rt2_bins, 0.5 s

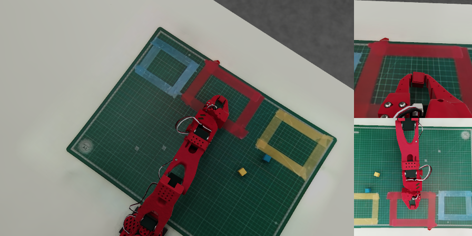R 383 41 32, 83 7 -56, 8 -100 0, 16. Camera 158 17 764, 15 11 -98, 59 -81 0

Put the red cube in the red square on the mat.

0 128 128 128 128 128 126 254
